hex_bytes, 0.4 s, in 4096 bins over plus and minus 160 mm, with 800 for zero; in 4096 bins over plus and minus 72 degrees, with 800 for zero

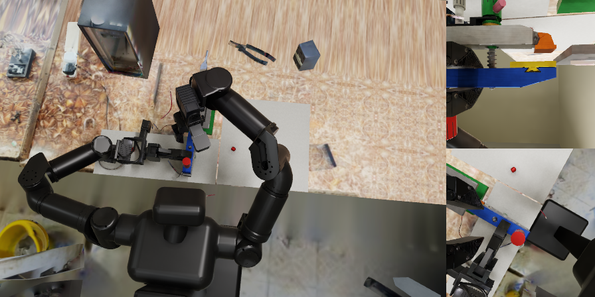R -119 1155 376, -10 99 -8, -92 -12 -38, 43. L -130 1302 346, 100 2 -9, 2 -100 -1, 26. Camera 1445, 0 96 28, 100 0 0

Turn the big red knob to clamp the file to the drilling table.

7F37F885283E7F47FC93E800800800800800800FFF
